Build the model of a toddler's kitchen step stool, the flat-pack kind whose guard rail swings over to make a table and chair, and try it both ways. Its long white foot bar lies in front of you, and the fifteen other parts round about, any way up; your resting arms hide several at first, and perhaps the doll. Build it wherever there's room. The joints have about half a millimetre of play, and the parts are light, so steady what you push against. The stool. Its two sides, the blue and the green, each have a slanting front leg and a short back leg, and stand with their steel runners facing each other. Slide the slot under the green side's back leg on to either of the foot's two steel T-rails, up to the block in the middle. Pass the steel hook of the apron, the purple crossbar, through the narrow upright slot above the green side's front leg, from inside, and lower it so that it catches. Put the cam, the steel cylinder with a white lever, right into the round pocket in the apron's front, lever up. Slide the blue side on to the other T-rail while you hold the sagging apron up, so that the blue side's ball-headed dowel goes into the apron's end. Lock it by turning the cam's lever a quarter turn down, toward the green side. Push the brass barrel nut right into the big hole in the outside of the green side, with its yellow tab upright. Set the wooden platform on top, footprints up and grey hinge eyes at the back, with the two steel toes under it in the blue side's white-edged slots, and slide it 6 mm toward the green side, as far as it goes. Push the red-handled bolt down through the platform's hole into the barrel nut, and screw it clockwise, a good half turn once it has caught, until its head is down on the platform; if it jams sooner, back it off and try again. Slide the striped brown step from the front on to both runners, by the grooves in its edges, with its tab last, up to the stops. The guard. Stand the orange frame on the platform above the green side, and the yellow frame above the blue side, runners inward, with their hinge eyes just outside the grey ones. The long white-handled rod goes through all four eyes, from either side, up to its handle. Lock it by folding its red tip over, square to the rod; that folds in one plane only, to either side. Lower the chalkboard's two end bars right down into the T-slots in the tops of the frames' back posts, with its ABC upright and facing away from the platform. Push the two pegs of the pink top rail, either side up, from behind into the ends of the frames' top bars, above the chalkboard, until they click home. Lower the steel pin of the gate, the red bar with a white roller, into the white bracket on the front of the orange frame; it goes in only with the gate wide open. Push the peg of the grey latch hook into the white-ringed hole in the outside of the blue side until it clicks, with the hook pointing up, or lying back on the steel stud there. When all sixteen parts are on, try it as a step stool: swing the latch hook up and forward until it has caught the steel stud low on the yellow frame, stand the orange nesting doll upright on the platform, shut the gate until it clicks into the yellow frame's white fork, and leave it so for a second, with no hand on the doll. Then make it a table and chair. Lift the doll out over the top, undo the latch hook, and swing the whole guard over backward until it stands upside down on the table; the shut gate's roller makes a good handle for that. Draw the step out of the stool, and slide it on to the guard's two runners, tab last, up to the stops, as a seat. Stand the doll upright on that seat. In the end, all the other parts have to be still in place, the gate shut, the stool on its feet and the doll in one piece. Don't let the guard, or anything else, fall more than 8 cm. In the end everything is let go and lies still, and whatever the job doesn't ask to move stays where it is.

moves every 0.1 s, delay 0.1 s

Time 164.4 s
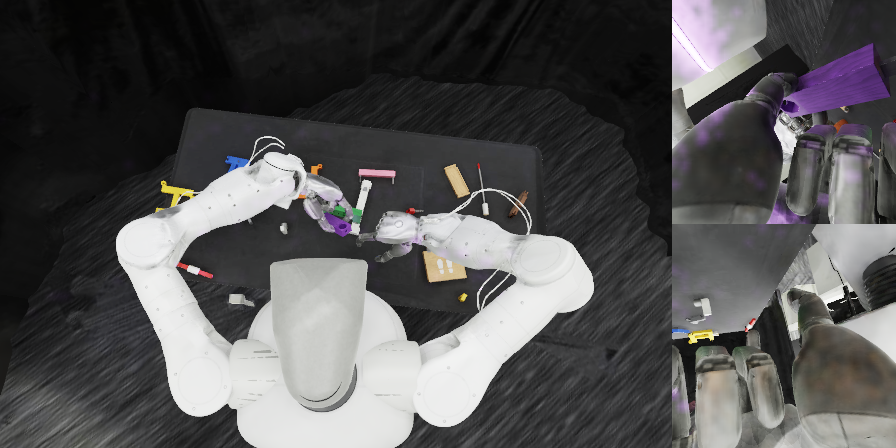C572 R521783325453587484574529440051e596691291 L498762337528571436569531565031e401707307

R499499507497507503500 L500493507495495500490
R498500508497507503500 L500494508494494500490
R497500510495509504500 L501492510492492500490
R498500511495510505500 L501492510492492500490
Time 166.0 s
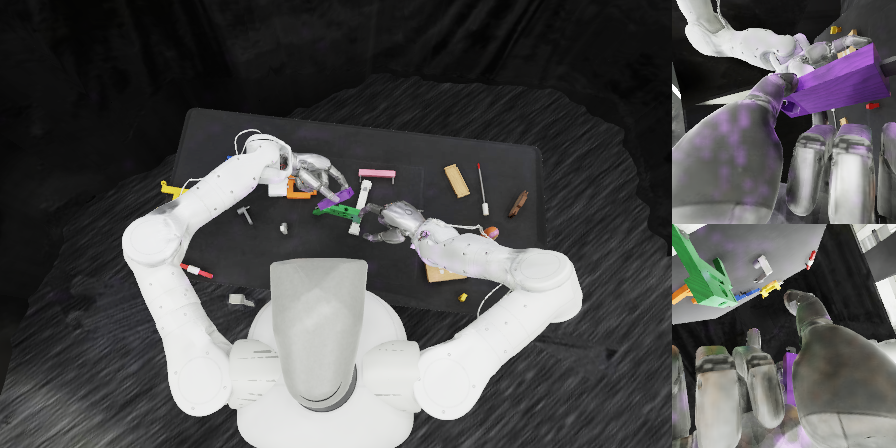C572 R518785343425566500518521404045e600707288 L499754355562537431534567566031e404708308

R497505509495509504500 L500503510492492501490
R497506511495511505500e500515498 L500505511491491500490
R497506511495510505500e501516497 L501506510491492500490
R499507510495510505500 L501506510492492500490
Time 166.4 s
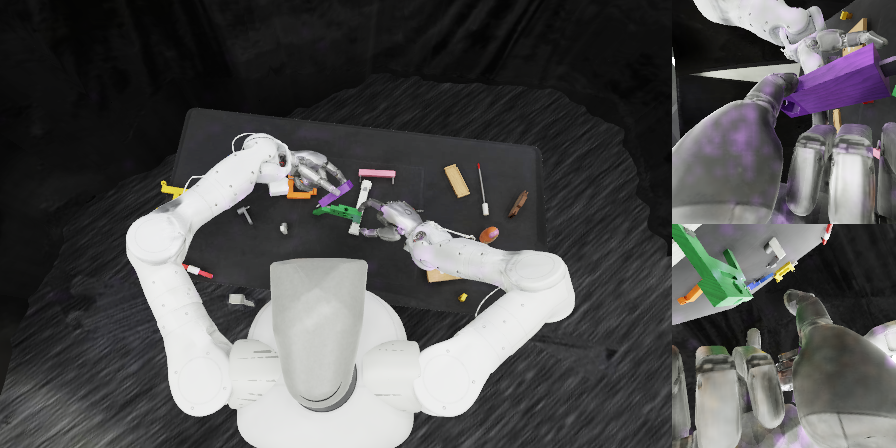C572 R516787347421560507502515401045e600712288 L499755359571529435525575561031e405708309

R498507511495510505500 L501508510491491500490
R497507510495510505500 L500509510491491501490
R497508509496509504500 L500509510492492501490
R497509509496508504500 L500510510492492500490e507497503
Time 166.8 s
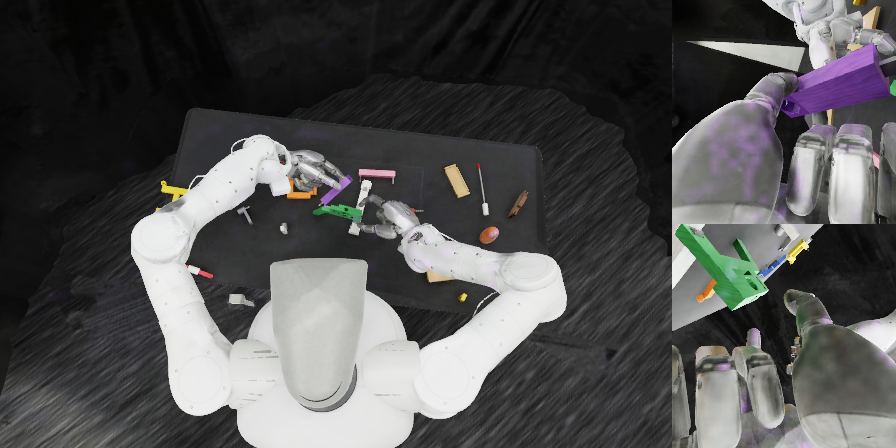C572 R516791352418555516485507401045e598718289 L499759364579521443516584552031e407709310

R497509509496509504500 L501511510491491500490e508496504
R498506506497506503500e499512497 L501505507495495500490
R499503503499502501500e502510495 L500507505496496500490
R501503502499502501500 L500510507493493500490
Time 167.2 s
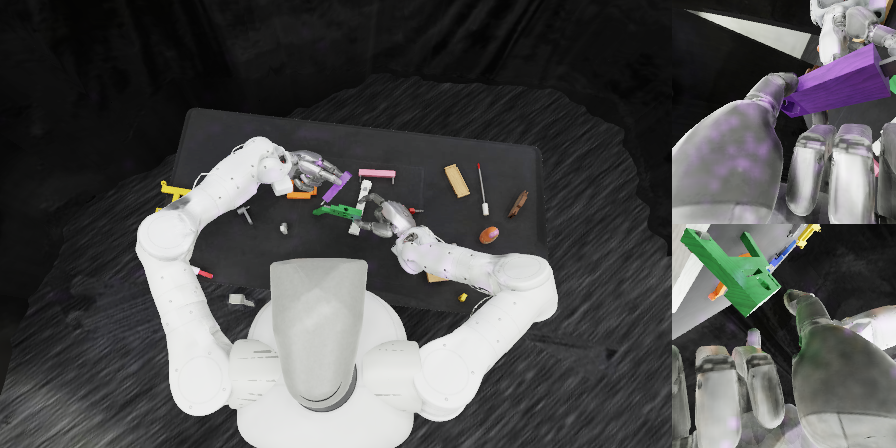C572 R515793355417552521477502403045e597722289 L499762367584516448512588546031e409709311

R500504502498503501500 L501512509492492501490
R499503502 L501510507494494501490e509496504
R499501502 L501510506495495500490e510495504
L501510508494494500490
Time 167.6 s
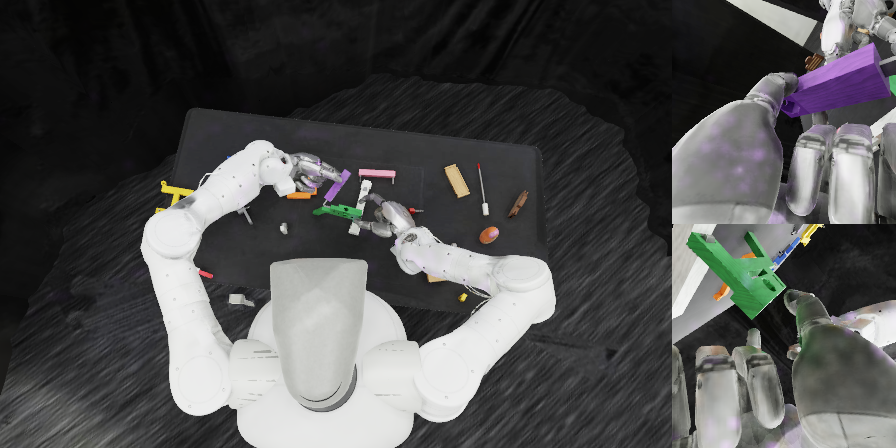C572 R515795355417551522474501403045e597724288 L499766371589511456507592537031e412710312

Re502505495 L500512508493494500490
Re503506494 L500512507494494500490
L501508504496496500490
L501508504496496500490e509496503
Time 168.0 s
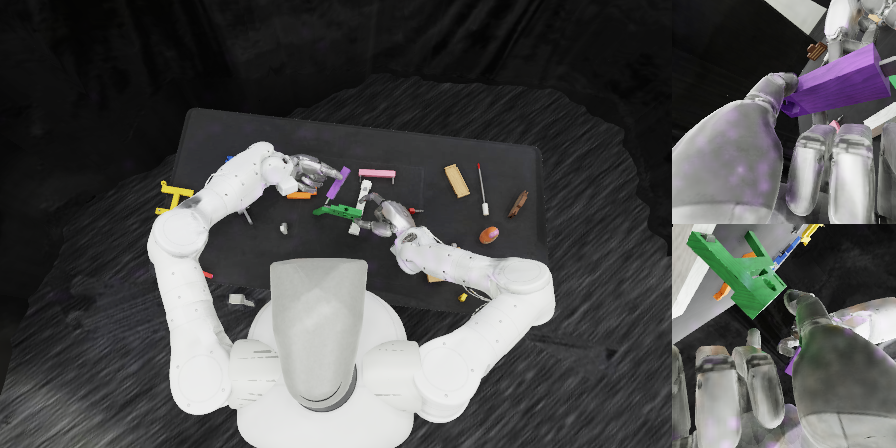C572 R515795355417551522474500403045e597725287 L499771374592508462504595530031e414712313

L500511506495495500490e511497504
L501511506495495501490
L501513506495495501490
L501512506495495500490
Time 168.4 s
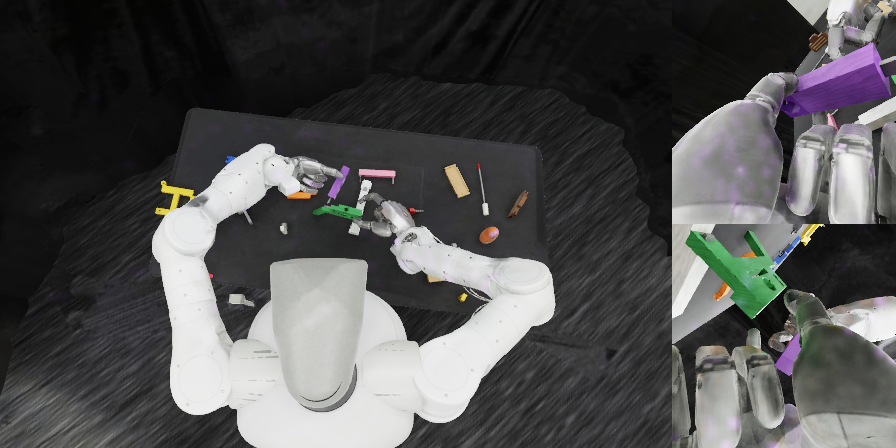C572 R515795355417551522474501403045e597725287 L499775376595506468501597524031e417712314

Re503506494 L501512505495496500490
Re503506494 L500513505495496500490e510503503
L500514505496495500490e511502503
L501512505496496500490
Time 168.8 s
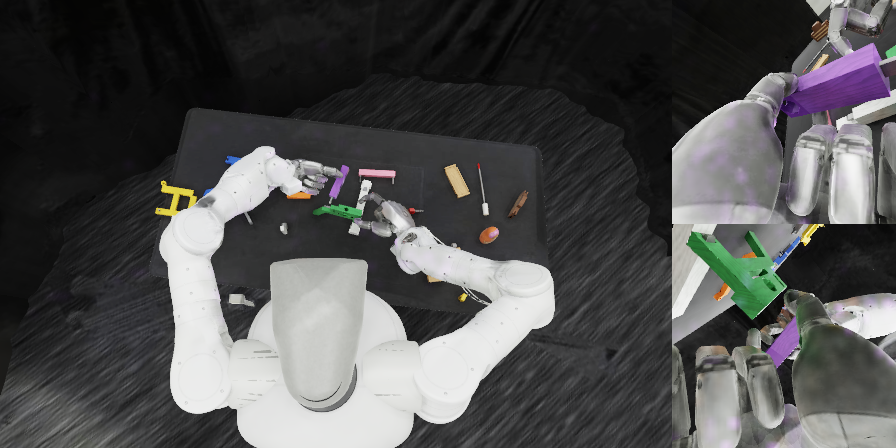C572 R515795355417551522474500403045e598726286 L499780379597504475500599517031e420715314

L501513505495496500490
L501513504496496500490
L501512503497496500490
L501512503497497500490
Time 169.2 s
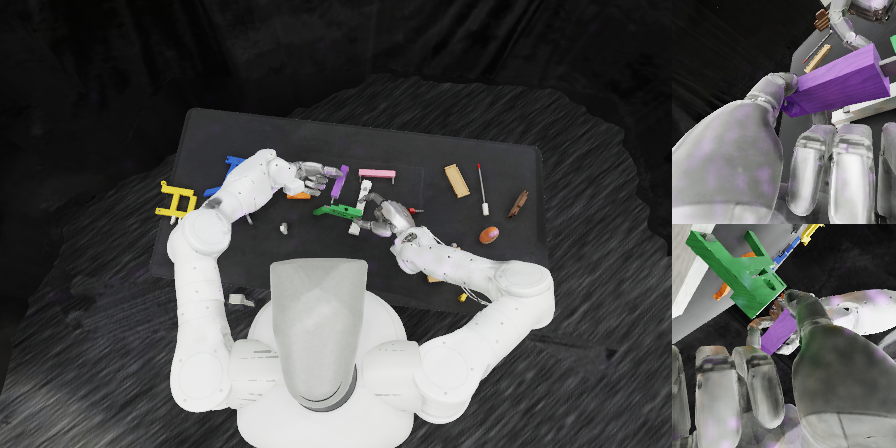C572 R515795356417551522474501403045e598726286 L499785381598503480499599511031e423718315

Re502506495 L501511503497498500490e511504502
Re502506494 L501510502497498500490e511502502
L501509502498498501490
L500509502498498501490
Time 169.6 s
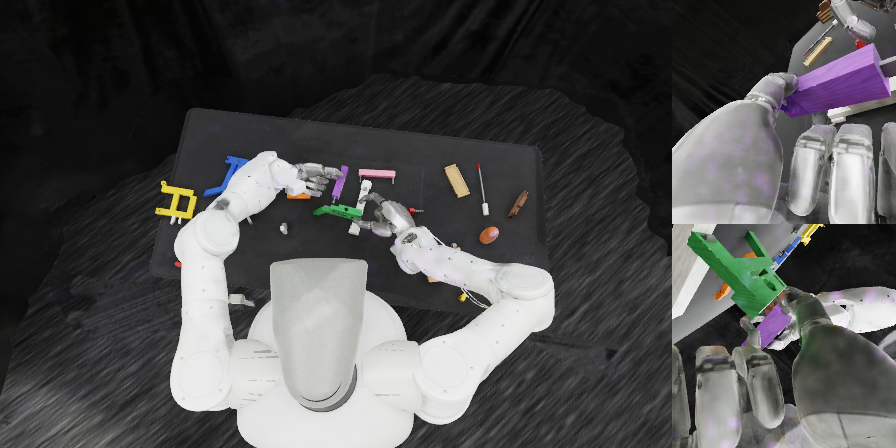C572 R515795355417551522474500403045e599727285 L499790382599503484498600507031e427721315

L500508502
L501507501498499500490
L501506501498498499490
L501505501
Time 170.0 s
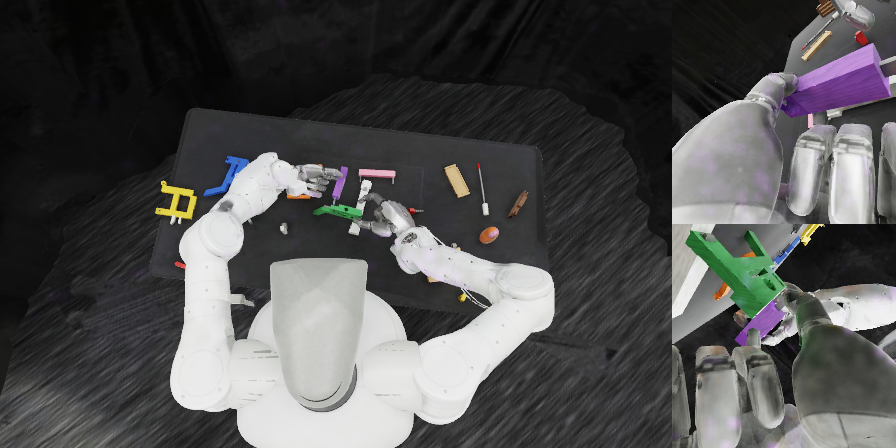C572 R515795356417551522474501403045e599728284 L499793383599503486498600504031e429723315

L500505501499499500490
Re502505495 L500504501e507500501
Re502505495 L501504501499499500490e507500501
L502503501
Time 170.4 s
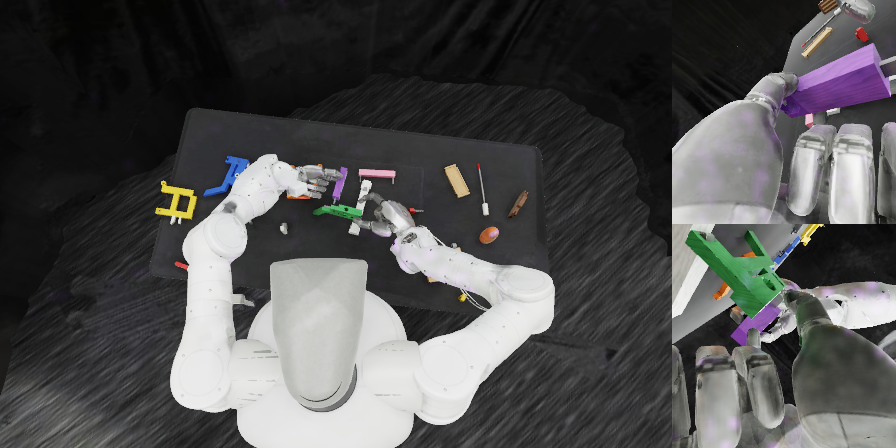C572 R515795356417551522474501403045e599728283 L499795383599502488498600502031e430725315

L500504501
L500504501499499500490
L501504500
L501504500
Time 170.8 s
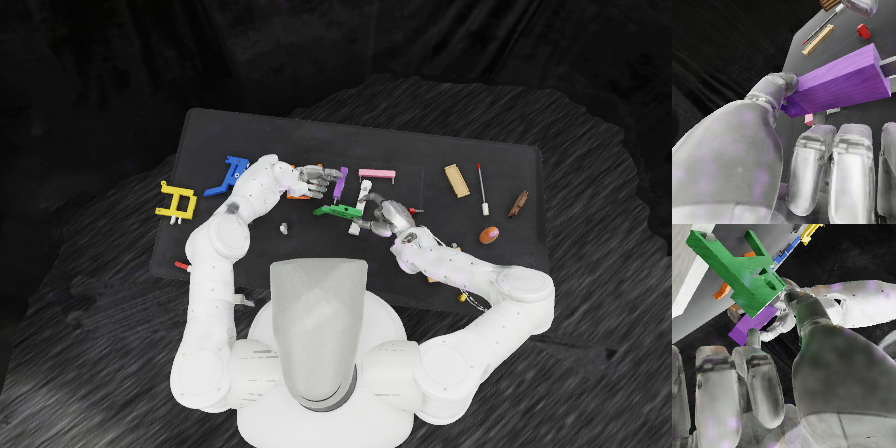C572 R515794356417551522474501403045e599729283 L499796384599502489498600502031e431726314

L500504500499499500490
L500504500
L500504501
Re501505495 L501504501499499500490
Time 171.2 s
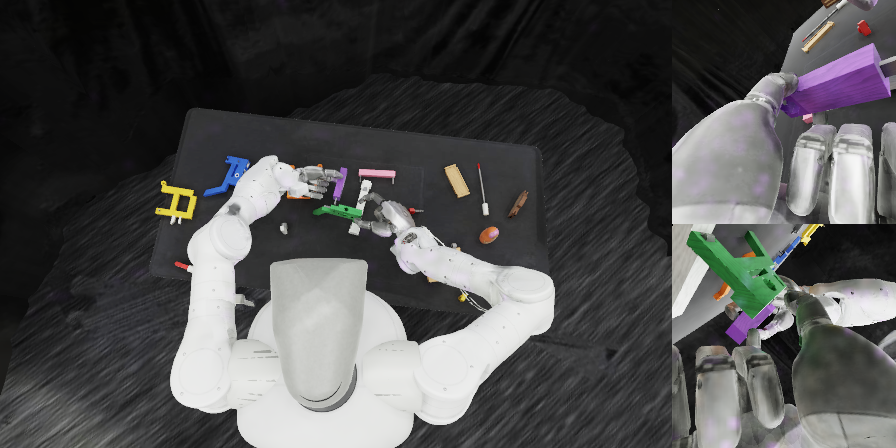C572 R515795356417551522474501403045e599729283 L499798384600502490498600501030e432727314

Re501505495 L501503500
hold
hold
hold
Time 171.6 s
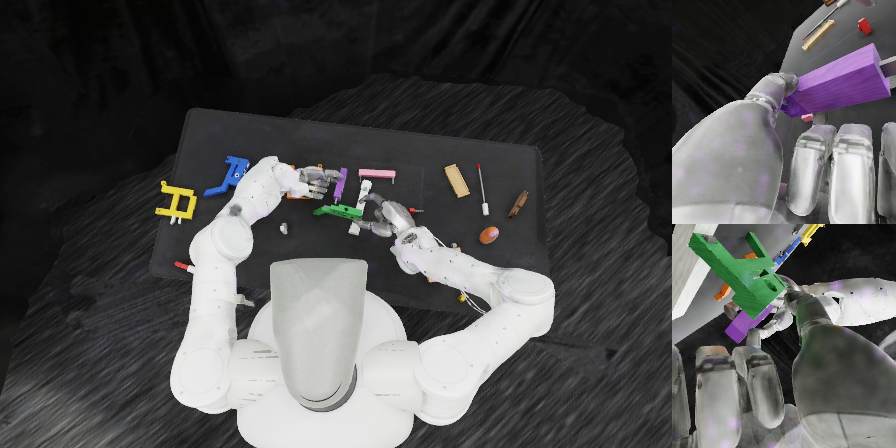C572 R515795355417552522474500403045e599730282 L499798384600502491498600500030e433728314

hold
hold
hold
hold
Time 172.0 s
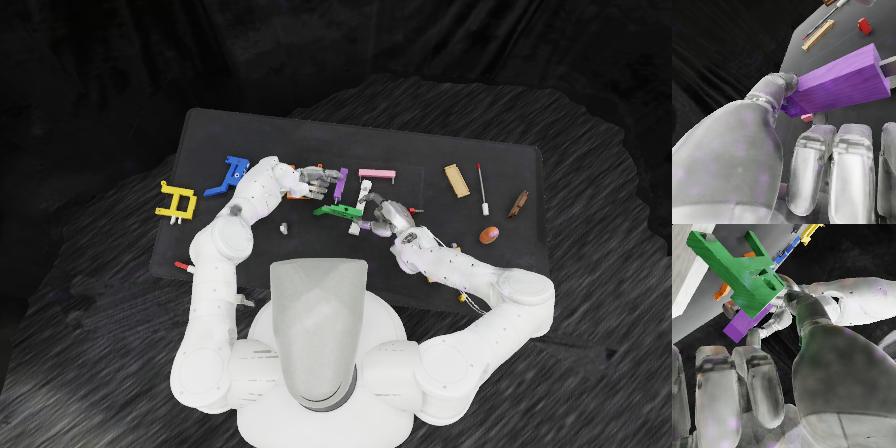C572 R515795356417551522474501403045e599730282 L499798384600502491498600500030e433728314

R498504501500501501500
R496507501
R497505501
R497504501
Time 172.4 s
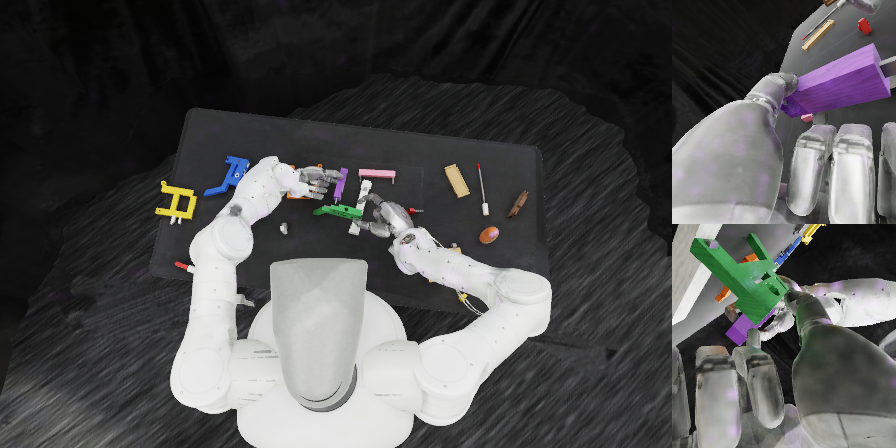C572 R514796356417551523473500404045e598732282 L499798384600502491498600500030e433728314

R496505501
R495505501
R496505501
R496505501
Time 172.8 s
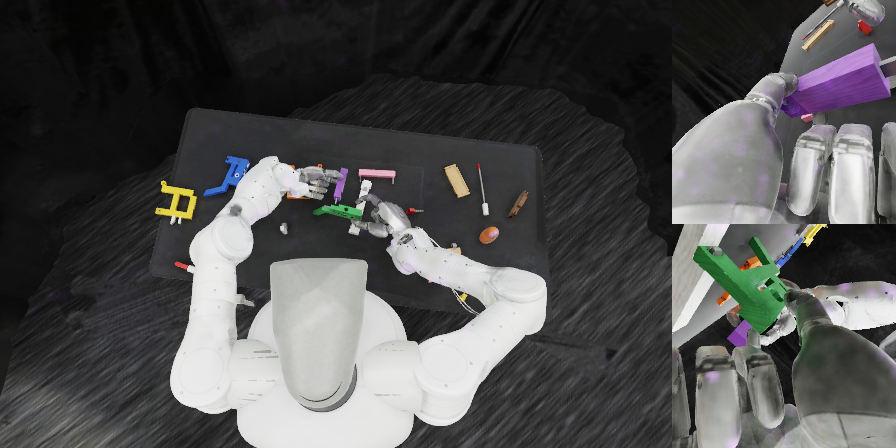C572 R512799356417551523473500404045e597733283 L499798384600502491498600500030e433728314

R496504501
R497503501e498508497
R498502501e499507496
R498503500500501501496
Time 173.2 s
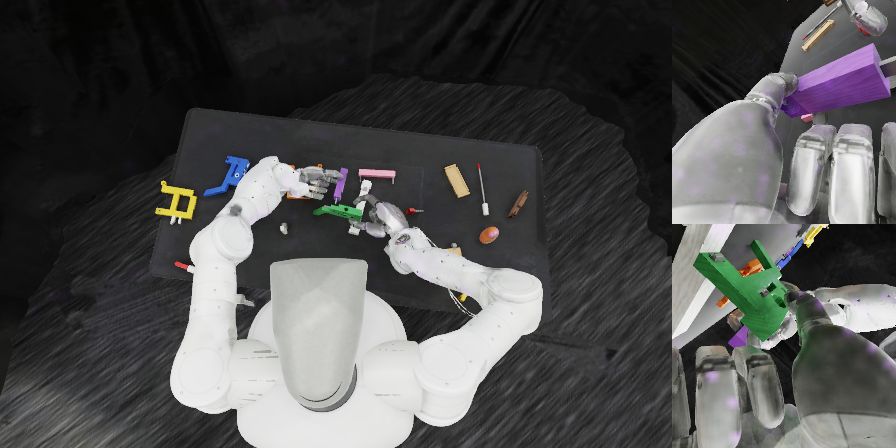C572 R511800357417551523474500404045e595735283 L499798384600502491498600500030e433728314

R498503501
R498503501
R497502501
R497502500
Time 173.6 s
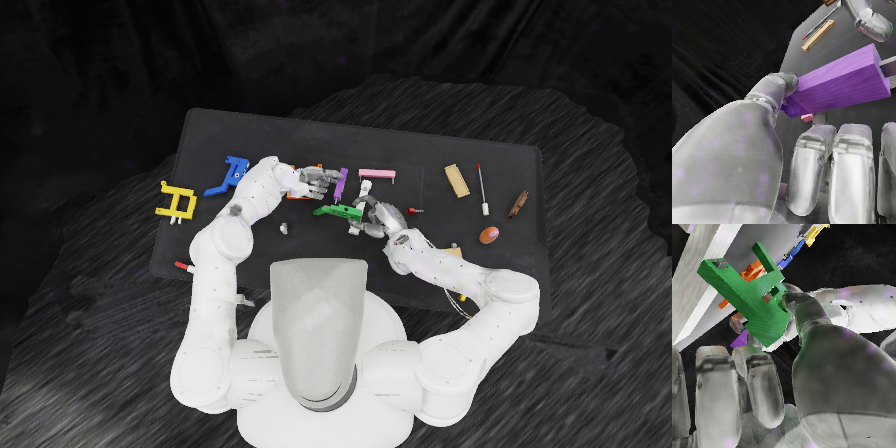C572 R510801357417550524473500404041e595737283 L499798384600502491498600500030e433728314

R498502501
R498502501
R498502500
R498501501500500500493
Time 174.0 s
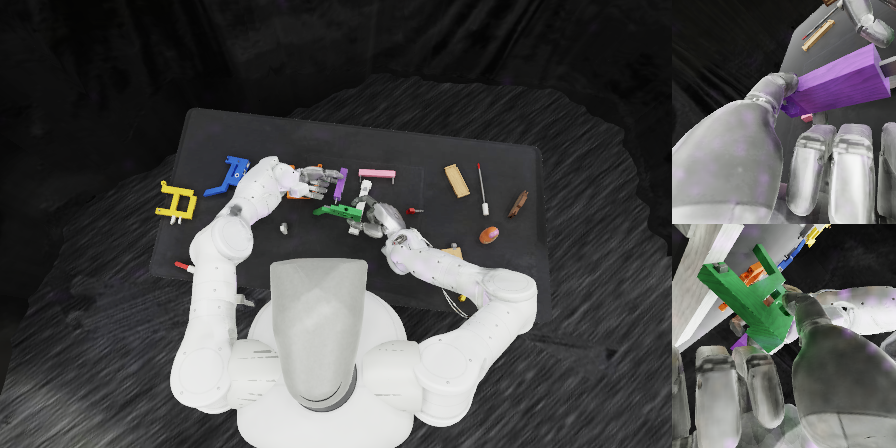C572 R509802357417550524473500404041e594738284 L499798384600502491498600500030e433728314

R497500502500500500493
R497499502500500500490e500505497
R498499501500500500493e500505496
R499500500500500500494
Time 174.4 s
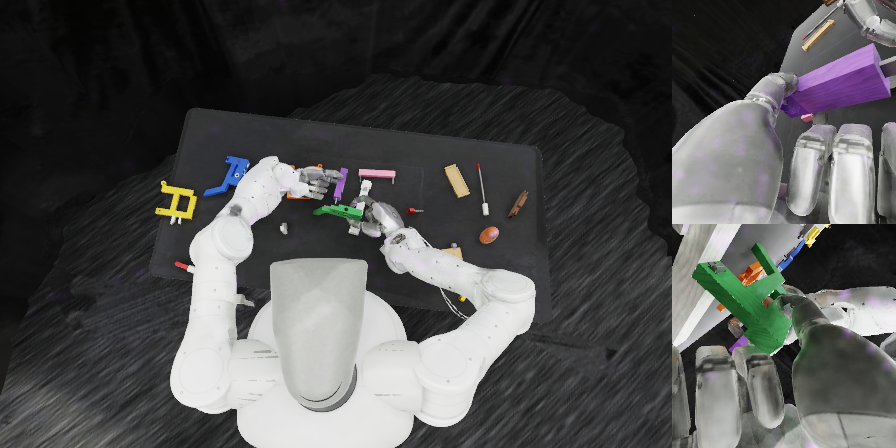C572 R508802358417550524473500404027e593739283 L499798384600502491498600500030e433728314

R499499501
R499499501500500500478
R499500501500500500479
R500500500500500500485
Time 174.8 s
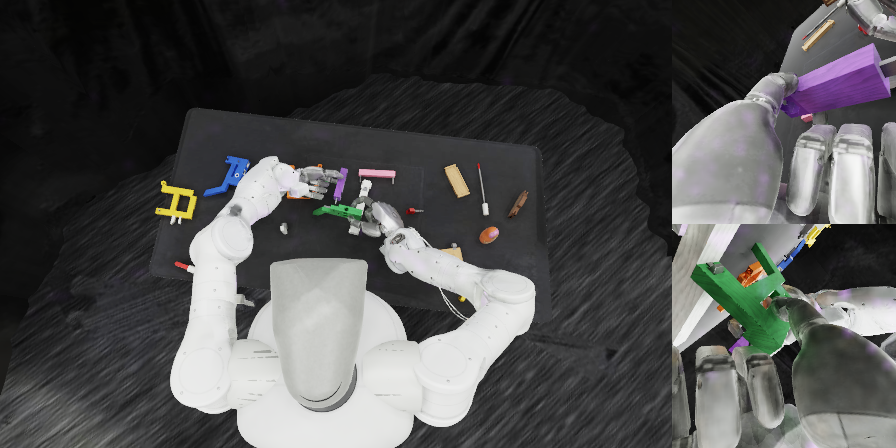C572 R508802358417550524473500404018e593739283 L499798384600502491498600500030e433728314

R500500500500500500485
R500500500500500500485
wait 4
L500500499499500501490
L500501498
L499500498
L500501497499501501490
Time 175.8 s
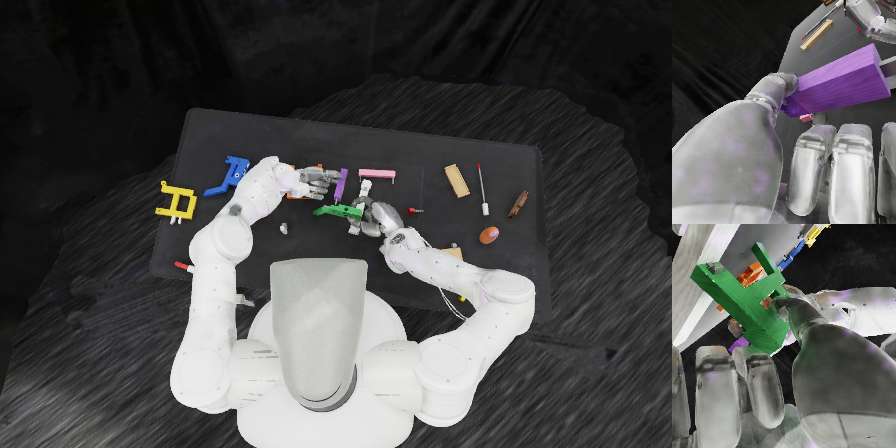C572 R508802358417550524473500404018e593739283 L500799384600503491497600499030e433728314

hold
hold
hold
hold
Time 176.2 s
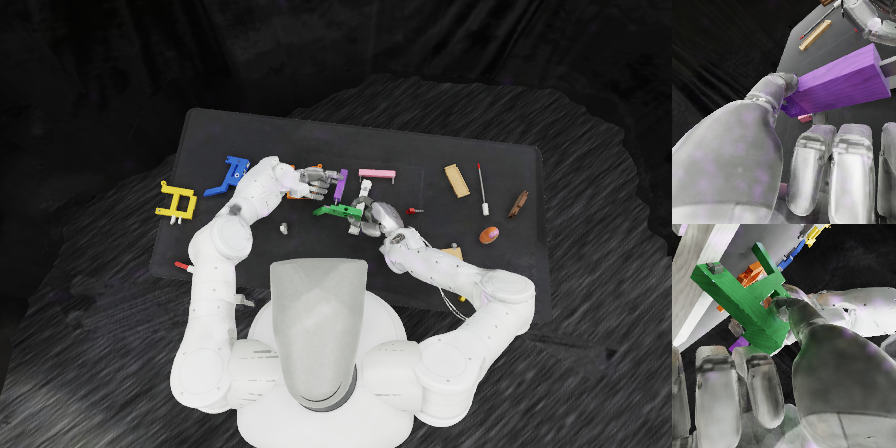C572 R508802358417550524473500404018e593739283 L500799383599503490497600498030e432727314

L499500499
L499500498
L499500498
L499500497
L499500498
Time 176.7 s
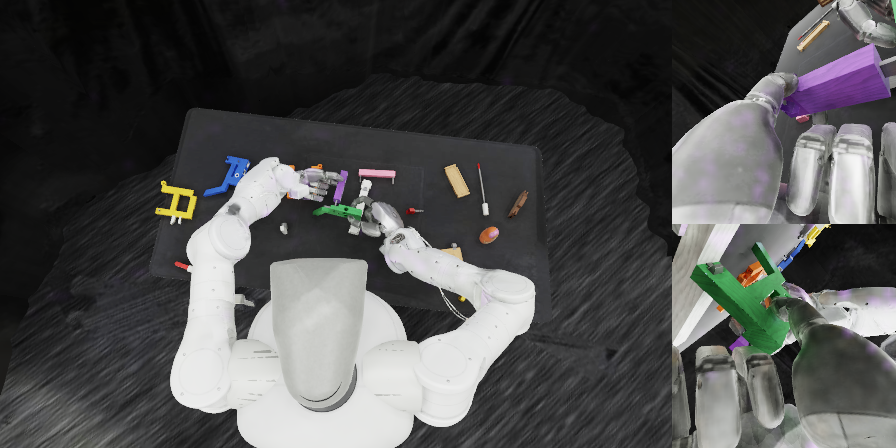C572 R508802358417550523473500404018e593739283 L499799382599503490496600498030e431727314

L499500497
L499500496
L499500498
L500500498
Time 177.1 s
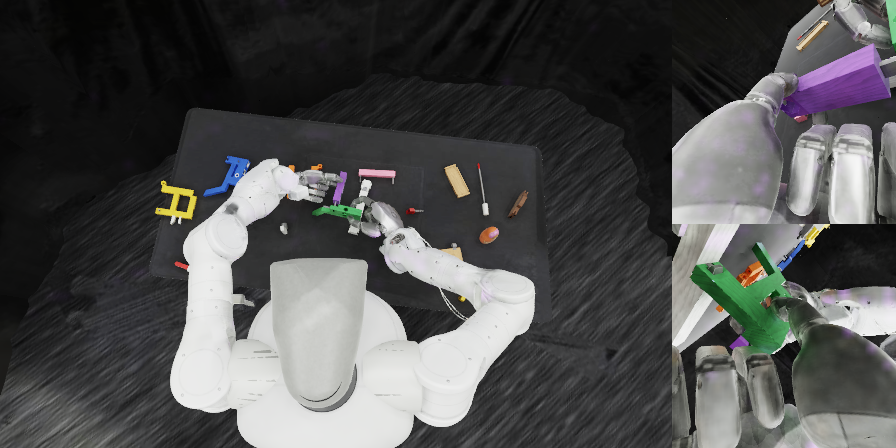C572 R508802358417550523473500404018e593739283 L499799381599504490496600498030e430725314

L500499498
Le502494502
Le503496501
hold
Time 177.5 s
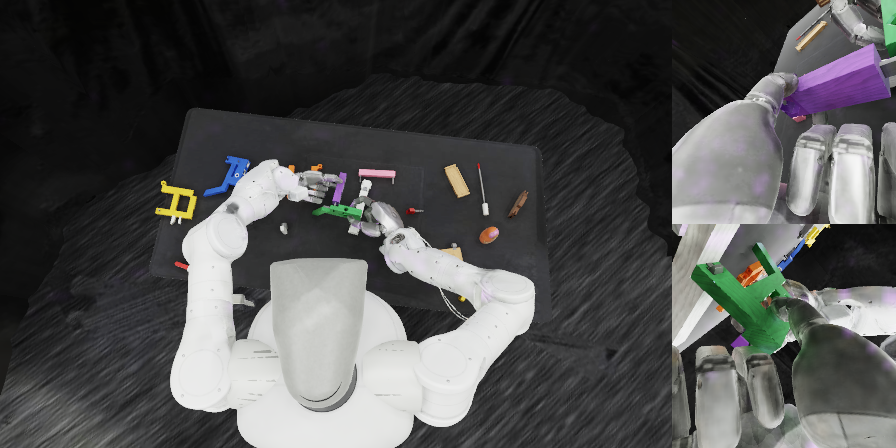C572 R508802358417550523473500404018e593739283 L499799381599504490496600498030e430724315

hold
hold
L499500499
L499500497
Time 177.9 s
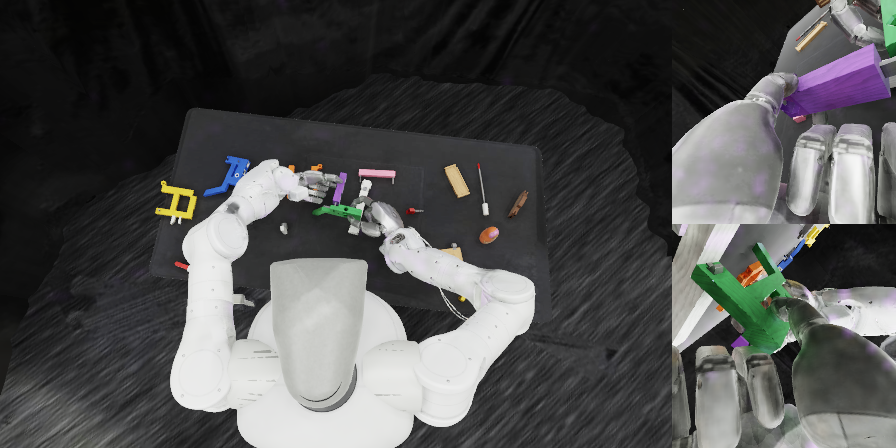C572 R508802358417550524473500404018e593739283 L499799381599504490496600498030e430724315

L499500497
L499500497
L499499497
L498499497
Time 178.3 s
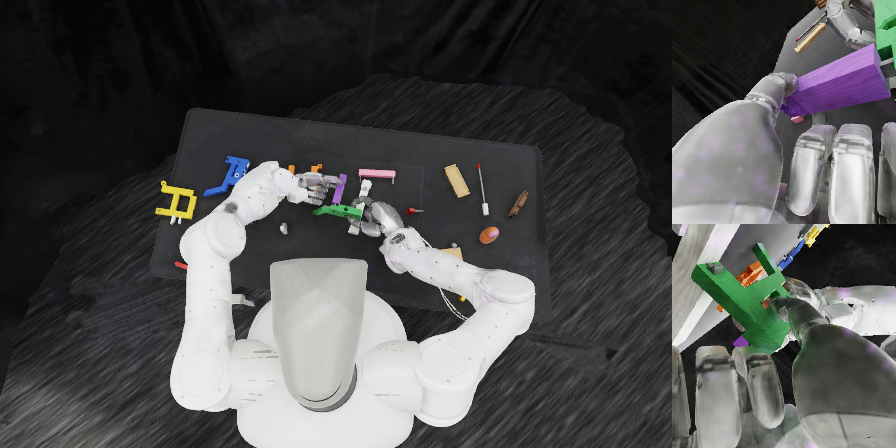C572 R508802358417550524473500404018e593739283 L499799379599503490496600498030e429723315

L498500497501499501490
L499500497
L499500497
L498500496
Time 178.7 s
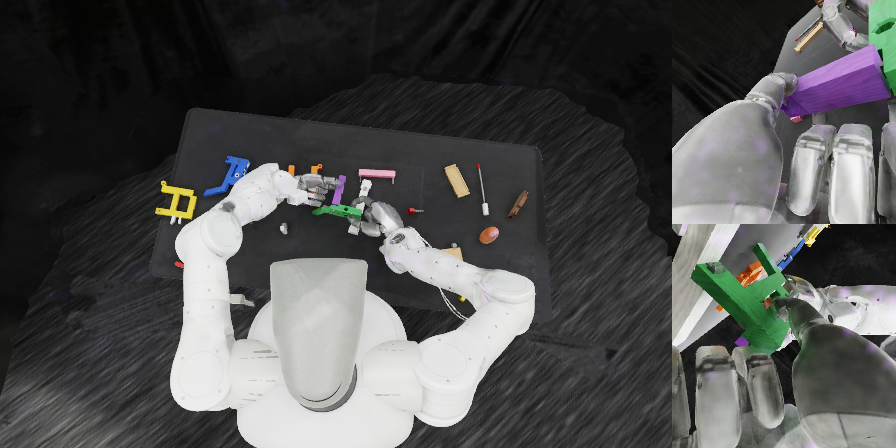C572 R508802358417550524473500404018e593739283 L498799378600504491496600499030e428721315

L499500497
Le504496501
Le505496501
hold
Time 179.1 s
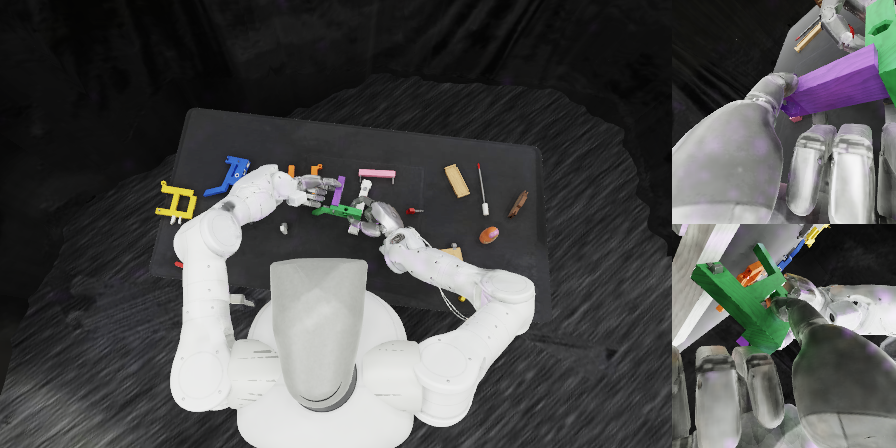C572 R508802358417550523473500404018e593739283 L498799378600504492496600499030e428719315

hold
hold
L500499498501500500490
L500498498502500500490
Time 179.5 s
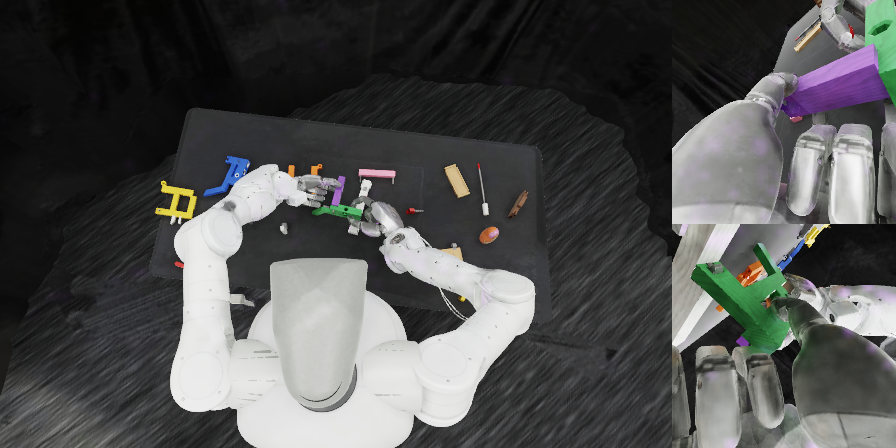C572 R508802358417550523473500404018e593739283 L498798378600504492496600500030e428719315

L500500499500501500490
L500502499498501500490
L500504499497500500490
L500504499497500501490
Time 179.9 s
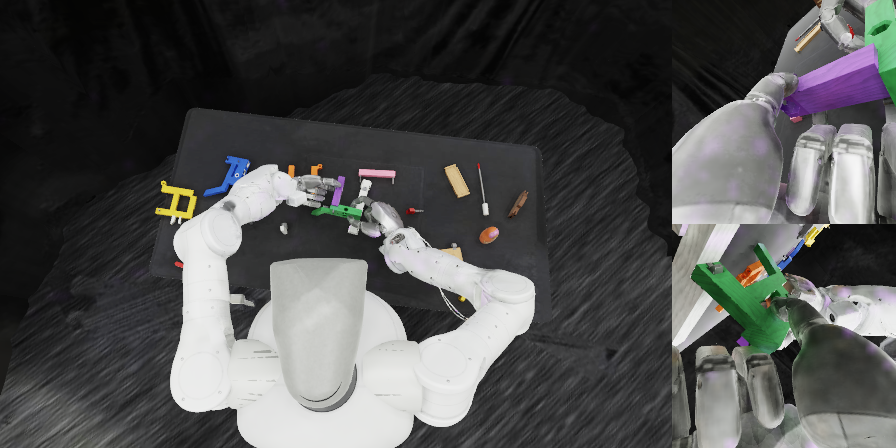C572 R508802358417550523473500404018e593739283 L498798377600504491496600499030e428719315

L500503499499500501490
L500502499502500500490
hold
L500501499502501500490
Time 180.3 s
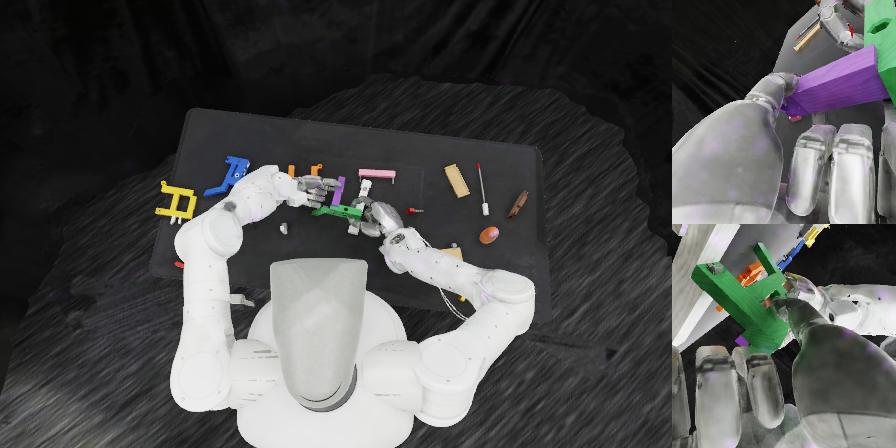C572 R508802358417550523473500404018e593739283 L498799377600504492496600499030e428720315

L500502499
L499504499499500500490
L499505499497500501490
L500504499497500501490
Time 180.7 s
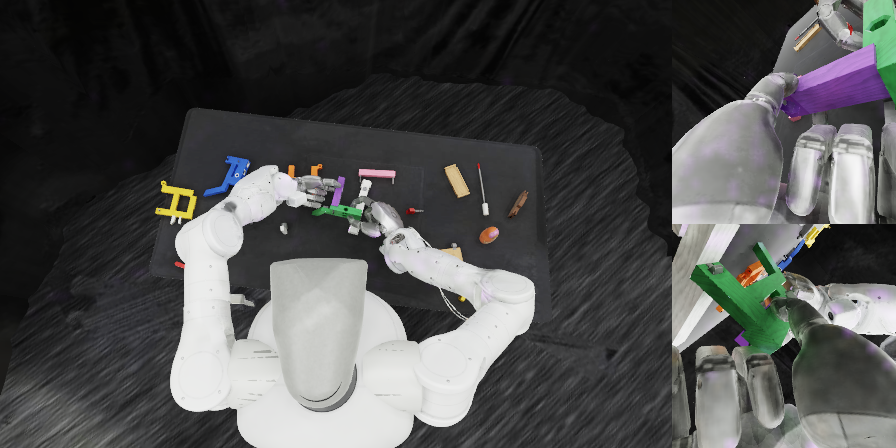C572 R508802358417550523473500404018e593739283 L498800378600504491496600499030e428720315

L500503499500500500490
L500502499
L500501499503500500490e504497501
L500501499503500500490e503496501
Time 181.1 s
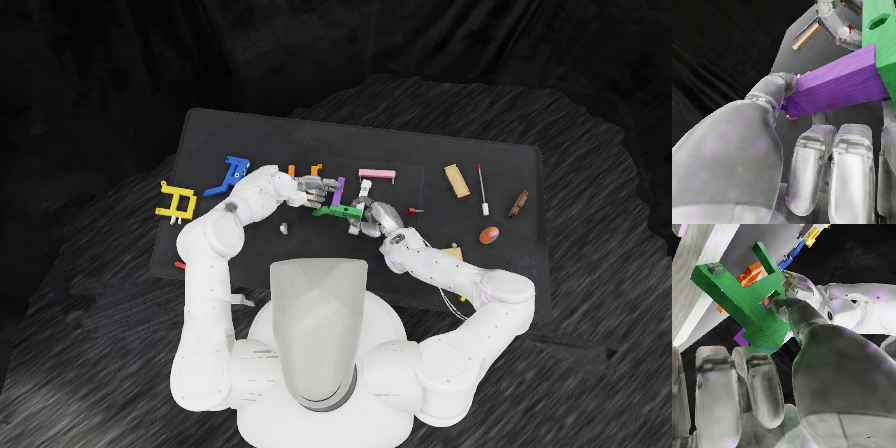C572 R508802358417550523473500404018e593739283 L498800378600504492496600499030e429721315

L500502499
L500503499499501500490
L500503499
L500502499
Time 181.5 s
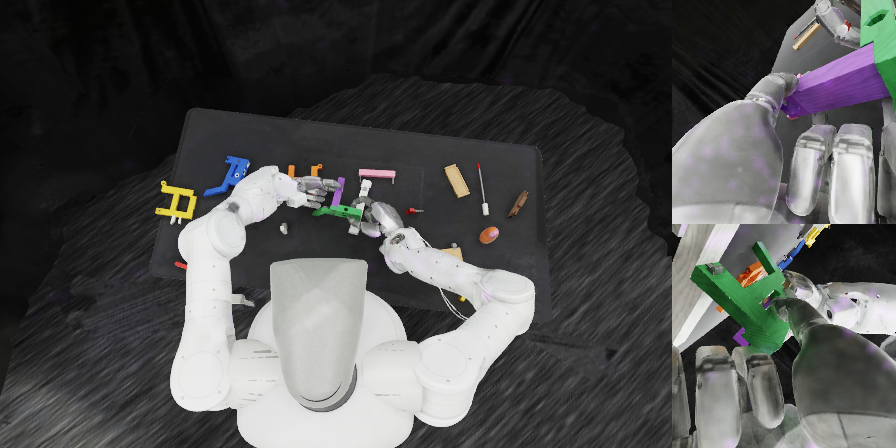C572 R508802358417550523473500404018e593739283 L497801378600504491496600499030e430721315

hold
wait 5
L500501499500500500514
L500501499500500500510
L500501499500500500509
